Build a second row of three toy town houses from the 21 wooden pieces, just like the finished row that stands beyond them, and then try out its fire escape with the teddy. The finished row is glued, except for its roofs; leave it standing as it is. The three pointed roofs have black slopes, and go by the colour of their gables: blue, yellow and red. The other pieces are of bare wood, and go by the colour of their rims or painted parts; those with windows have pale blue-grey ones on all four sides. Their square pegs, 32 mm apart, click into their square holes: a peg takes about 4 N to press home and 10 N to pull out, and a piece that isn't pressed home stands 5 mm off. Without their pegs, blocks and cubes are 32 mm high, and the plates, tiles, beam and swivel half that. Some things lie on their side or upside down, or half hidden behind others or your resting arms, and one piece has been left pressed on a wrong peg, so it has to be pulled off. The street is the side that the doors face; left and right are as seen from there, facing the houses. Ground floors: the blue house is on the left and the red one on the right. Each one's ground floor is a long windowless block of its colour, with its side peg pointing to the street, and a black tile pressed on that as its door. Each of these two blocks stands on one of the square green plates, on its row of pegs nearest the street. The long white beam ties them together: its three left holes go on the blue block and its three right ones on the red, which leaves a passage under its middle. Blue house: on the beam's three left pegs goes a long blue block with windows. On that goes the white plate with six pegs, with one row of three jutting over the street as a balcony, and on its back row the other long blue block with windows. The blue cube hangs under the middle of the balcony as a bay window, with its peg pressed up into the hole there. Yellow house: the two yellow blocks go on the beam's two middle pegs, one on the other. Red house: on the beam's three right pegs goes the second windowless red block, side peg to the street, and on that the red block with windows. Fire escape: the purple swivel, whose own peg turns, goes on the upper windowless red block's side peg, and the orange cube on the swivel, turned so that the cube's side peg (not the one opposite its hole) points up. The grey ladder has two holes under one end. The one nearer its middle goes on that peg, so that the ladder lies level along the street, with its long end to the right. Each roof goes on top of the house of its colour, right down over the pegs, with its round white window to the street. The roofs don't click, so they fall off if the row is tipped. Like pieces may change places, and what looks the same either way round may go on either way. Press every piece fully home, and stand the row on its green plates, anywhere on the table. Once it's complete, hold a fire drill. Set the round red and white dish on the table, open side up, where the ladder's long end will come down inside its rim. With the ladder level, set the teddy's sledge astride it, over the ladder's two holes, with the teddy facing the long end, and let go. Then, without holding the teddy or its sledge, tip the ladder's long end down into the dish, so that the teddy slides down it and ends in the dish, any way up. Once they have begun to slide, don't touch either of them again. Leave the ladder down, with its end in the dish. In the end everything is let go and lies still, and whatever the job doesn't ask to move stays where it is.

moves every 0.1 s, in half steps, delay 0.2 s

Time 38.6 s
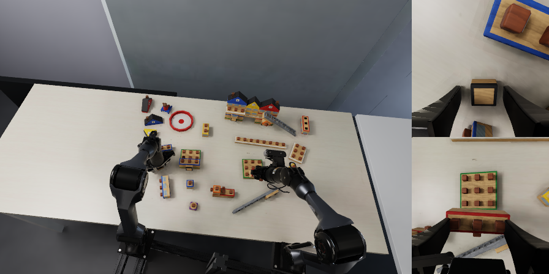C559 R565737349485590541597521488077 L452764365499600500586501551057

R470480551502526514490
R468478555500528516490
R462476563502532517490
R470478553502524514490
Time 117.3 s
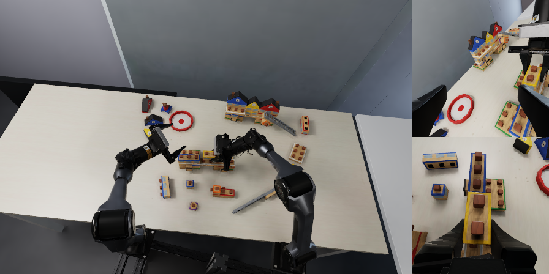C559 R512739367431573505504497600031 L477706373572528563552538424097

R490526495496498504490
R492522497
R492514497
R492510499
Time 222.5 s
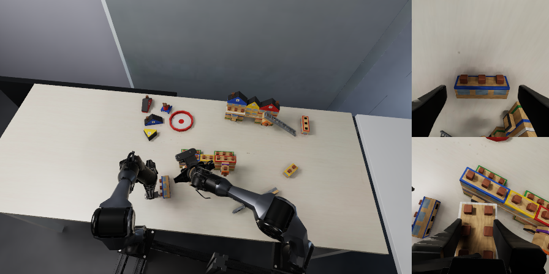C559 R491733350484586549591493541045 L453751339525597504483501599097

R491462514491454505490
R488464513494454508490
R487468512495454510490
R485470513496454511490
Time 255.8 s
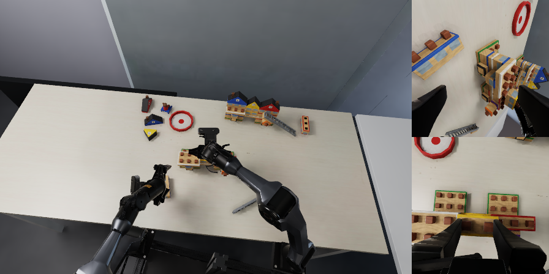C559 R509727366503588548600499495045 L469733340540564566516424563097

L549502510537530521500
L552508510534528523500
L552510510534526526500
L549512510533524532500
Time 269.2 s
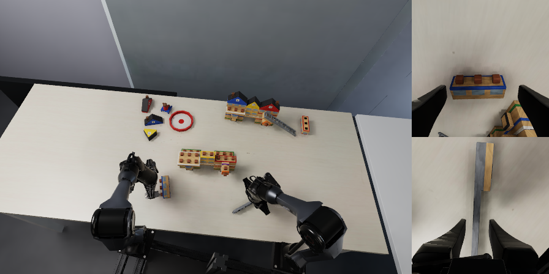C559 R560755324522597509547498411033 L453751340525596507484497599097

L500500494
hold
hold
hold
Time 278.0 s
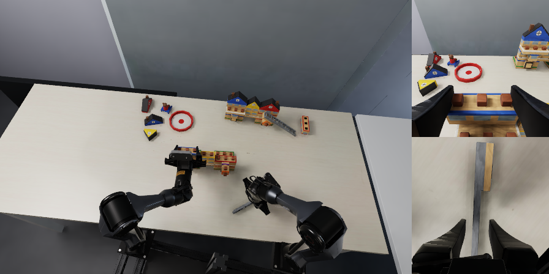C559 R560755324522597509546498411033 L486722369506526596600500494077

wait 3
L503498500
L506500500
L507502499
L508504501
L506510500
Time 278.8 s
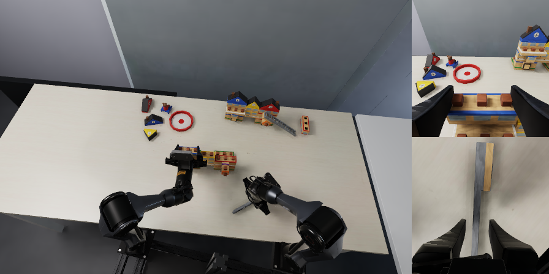C559 R560755324522597509546498411033 L487721369506525597600500494077

L500516500
L497514500
L499512499
L499512499
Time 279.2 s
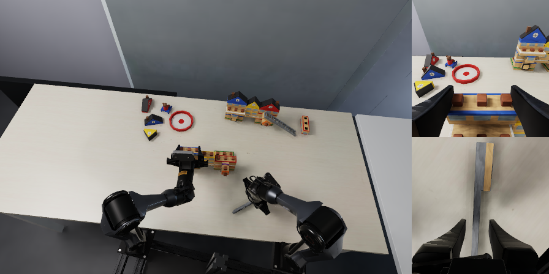C559 R560755324522597509546498411033 L488722370506524597600499494077

L499510499
L499510499
L499510499
L499510499
L500510497
L500510497
L500504497
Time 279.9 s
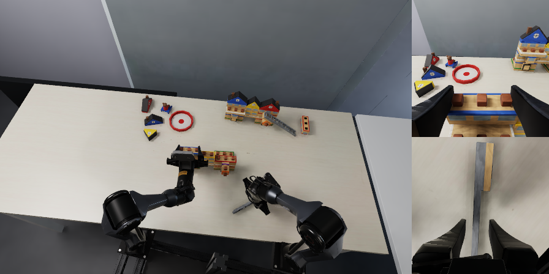C559 R560755324522597509546498411033 L488723370506524597600499495077

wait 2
L500504500
L500510500
L501560489483504505490
L500606479467506508490
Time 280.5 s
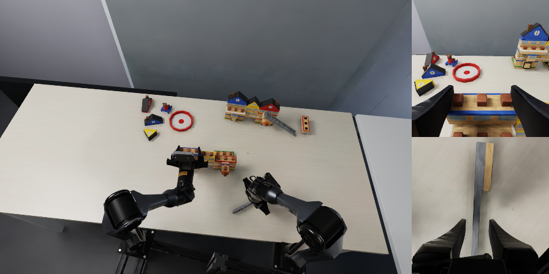C559 R560755324522597509546498411033 L488724369506525597600500494077

L499646463451508511490
L496680450435508514490
L492706430423510515490
L487734410411510517490
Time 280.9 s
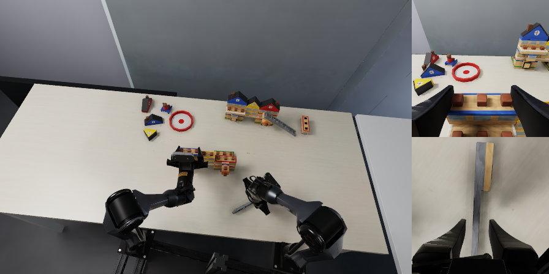C559 R560755324522597509546498411033 L488725369506525597600499494077

L487730410413510516490
L487726413413510516490
L487726413413510516490
L487726413413510516490
L493684432431508513490
L497642452447508510490
L499602466461506508490
L503562482477506504490
L501520492492504499490
L499478501506500498490
L499490501
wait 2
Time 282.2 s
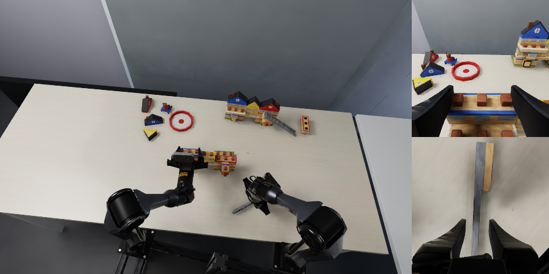C559 R560755324522597509546498411033 L488726369506525597600500494077

hold
R502518506501500499500 L499500499500500500521
R502534511504498496500 L499500499500500500521
R501532510 L500498500500500500514
R502530509 L499486493
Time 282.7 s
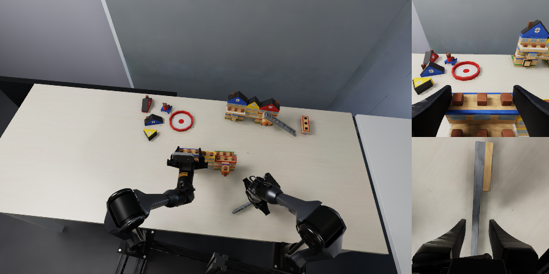C559 R561758324523597509546497411033 L488726369506525597600500494096

R500528506 L499478487
R501524501 L499478487
R500514500 L497482487
R499504501 L495484488
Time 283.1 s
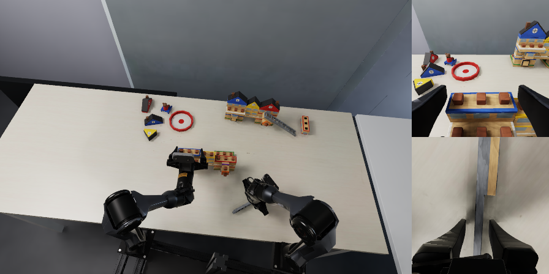C559 R561762325524597511546498411033 L488724368507525597600500493097

L496482490
L496482490
L496482490
L496480490
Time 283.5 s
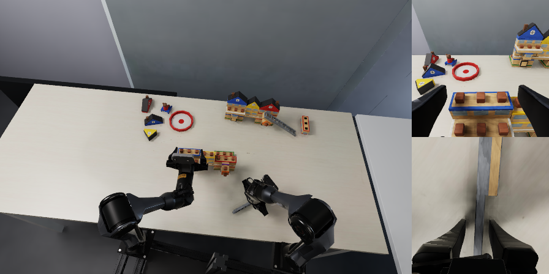C559 R561763325524597511546499411033 L488722366507526596600500492097

L495482494
L496486498
L496488501
L497490503
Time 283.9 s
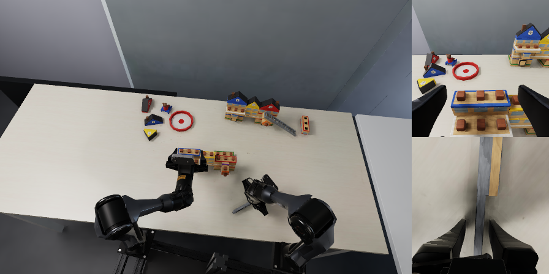C559 R561763325524596511547499412033 L488720364508526596600501492097

L497490503
L497490503
L497492503
L499494501
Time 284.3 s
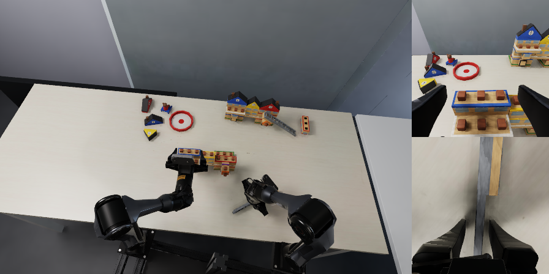C559 R561763325524596511547499412033 L488720364507526596600501492097

hold
hold
hold
hold
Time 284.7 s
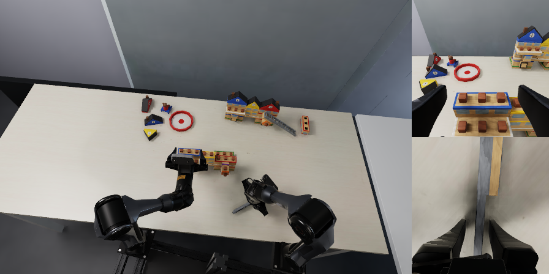C559 R561763325524596511547499412033 L488719364506525597600500494097

hold
R500500500500500500467 L504480483504514499500
R500500500500500500467 L506460465510530499500
R500500500500500500482 L511458455512542505500
R500500500501500501492 L517466456513548515500
R496470501504496507492 L521476457514548522500
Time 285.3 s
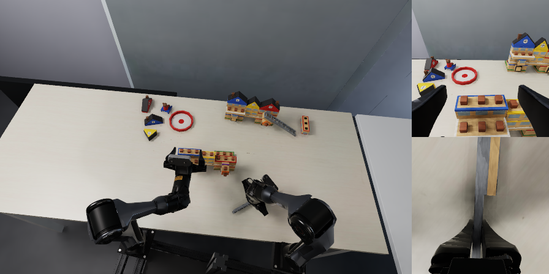C559 R561763325524596511547499412010 L488713360516520597599498484097

R493440501509492513492 L519480462515546526500
R494444500508492512492 L514492474511530522500
R492442497503482516492 L513494475513528523500
R485440495502472520492 L513492472515530526500
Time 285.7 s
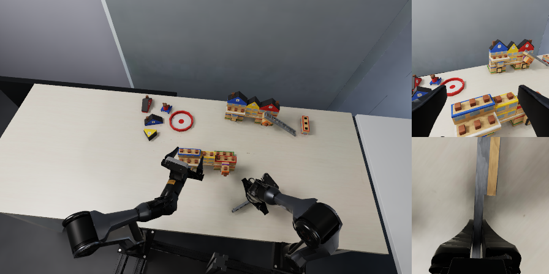C559 R559758326519597516550504413010 L490708355536515592593507463097

R476436497501462523492 L513490470519534534460
R470438497501460523492 L516490467522534537460
R469442501503456521492 L516492467522532540473
R467444502506456522492 L516494470523530541493
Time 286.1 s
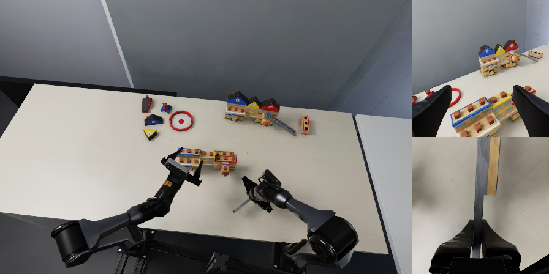C559 R556749326504598519564512424010 L492704350550511586582524449063

R466446504506454522492 L515498471521528542500
R466448504507454520492 L514498474523526544500
R466450504510454520492 L514496474523524544500
R466450504513454521492 L514492477524522543500
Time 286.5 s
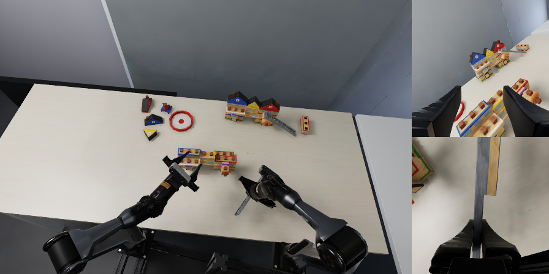C559 R552743326491598520577520440010 L494702346560511579568544442056

R466450506514454519492 L513492478524520543500
R466450506516454521492 L511494479524518543500
R466452506517454519492 L511496482524518545500
R466452506520454520492 L511496482524518545500
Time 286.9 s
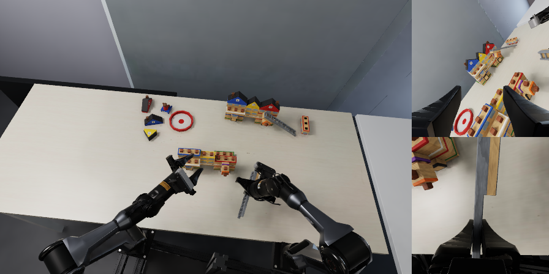C559 R546737327475595520589531465010 L497699341568515572547567442056

R466452506523454520492 L510498484524518545500
R466452506524456518492 L510498484524516543500
R466452506526456520492 L509498486524516543500
R467452505527458519492 L509498486524518543500
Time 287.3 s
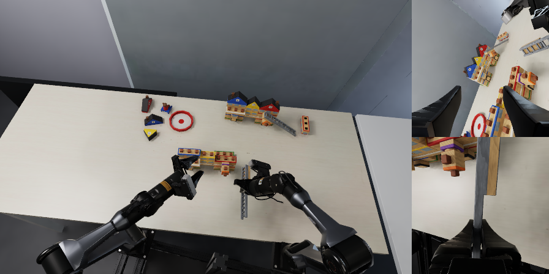C559 R542733327463591520591540488010 L499698338571520568526581448056

R467452505530458519492 L511500485523518544500
R468450507531458520492 L512500484524520545500
R467450508533460519492 L512502484523520544500
R467450508533460519492 L512504487523520544500
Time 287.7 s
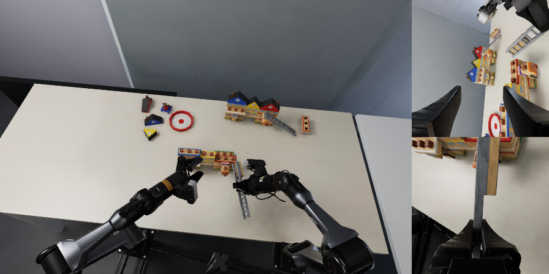C559 R537727328449583520586548518010 L501696336572527563500592460056

R466452506536462519492 L513506488523520544500
R468452507536462519492 L513506488523520544500
R468454507538464519492 L515508490524520545500
R469454504538466519492 L515514492523518547500
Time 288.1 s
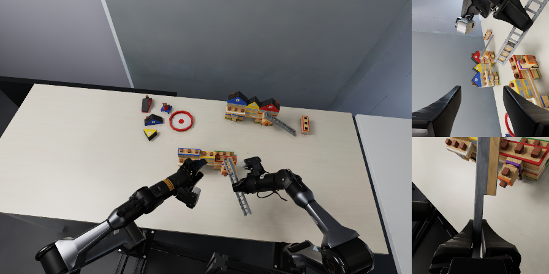C559 R532723329439576521576550541010 L502693333573532560480594473056

R469456504540466518492 L517516495523518547500
R470458502540468518492 L517516498523518547500
R472462501539470517492 L518518500523516547500
R474466501537472515492 L518520503520514544500
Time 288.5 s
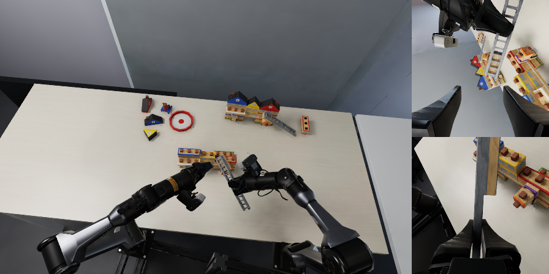C559 R527718330428566522562545564010 L505692331572540557458590490056

R482472500528480513492 L512520505515510535500
R489480499516488510492 L511522509510504526500
R494488500507494507492 L512522511504502520500
R497492500 L512522513503502519500
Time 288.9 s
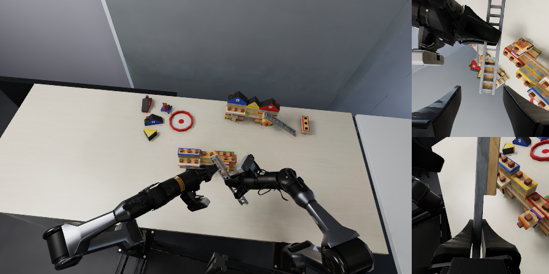C559 R523714330421557523549535580010 L508693331568548555440580504056

R497492500 L512522513502500517500
R499492499 L512524513503502519500
R499494499 L508522509502500514500
R500496500 L504516507502500511500
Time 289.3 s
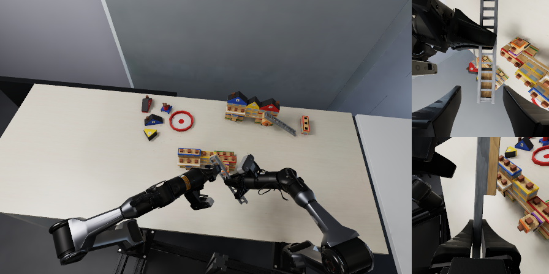C559 R523713330420556523547535581010 L511695332566552555435576507056

L500514506501498507500
L498512507500498506500
L498514507498498507500
L500514506498498507500
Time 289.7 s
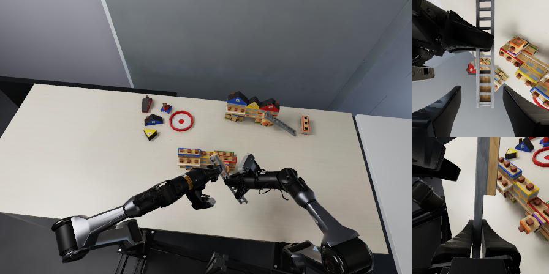C559 R523713330420555522547536581010 L511696333565553555433574509056

L498512504500498506500
L497506503
L499504501
hold
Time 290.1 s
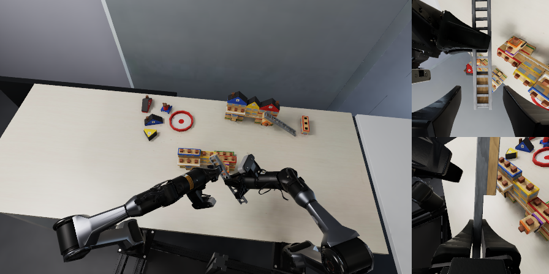C559 R523713330419555522547536581010 L511697333563554556431572508056

hold
hold
L512512511497498500500
L522518518
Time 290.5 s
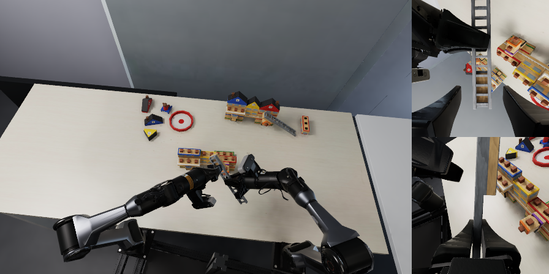C559 R523713330419555522547536581010 L511697333563554556431572508056

L522516518
L522508518
L519504521
L519502521
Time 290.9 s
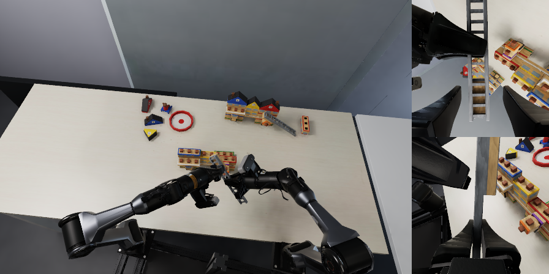C559 R523713330419555522547536581010 L514701335561557555429571506056

L515500516
L513498515
L513498515
L513498515
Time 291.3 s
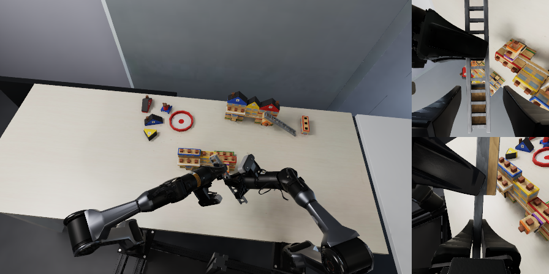C559 R523713330419555522547536581010 L516704337561557555429571506056

L513498515
L509494513
L506490510
L504488507
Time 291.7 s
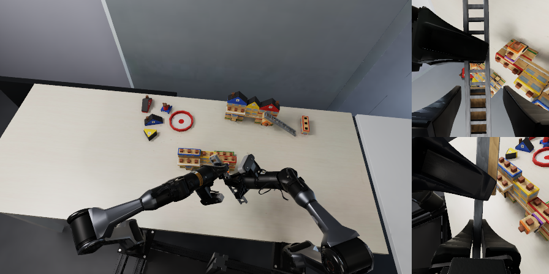C559 R523713330419555522547536581010 L518705339561557555429570506056

L502488506
L502488506
L502488506
L501490504
L501494501
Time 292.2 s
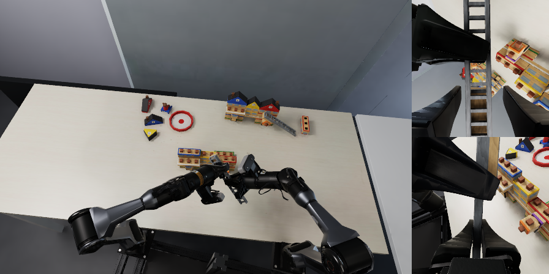C559 R523713330419555522547536581010 L518705339562556555430571506056

L501496501
hold
hold
hold
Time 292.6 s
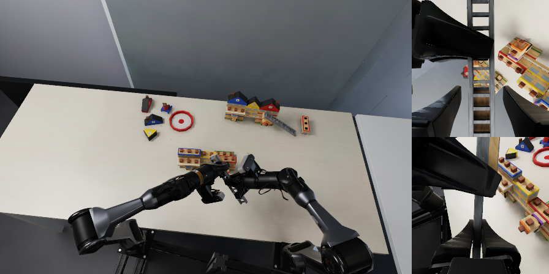C559 R523713330419555522547536581010 L519704339562555556431572506056

hold
L500500500500498500464
L500500500500498500464
L500500500500498500479
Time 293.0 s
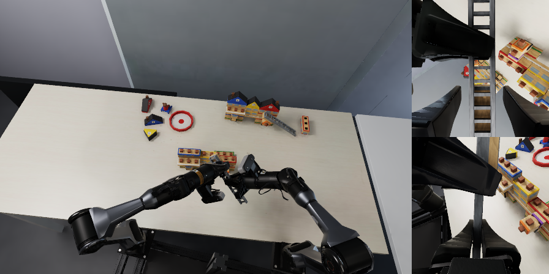C559 R523713330419555522547536581010 L519704340562555556431572506049

L499500499499500501490
L499502499499500501490
L499500499499500501490
hold
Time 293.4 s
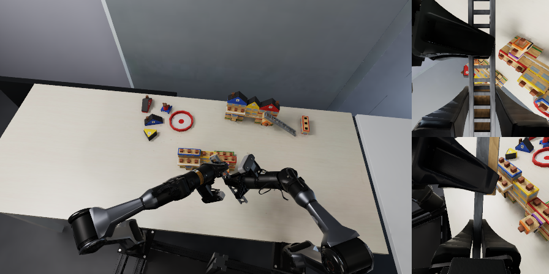C559 R523713330419555523547535581010 L519704340562555556431572506031

hold
hold
hold
hold
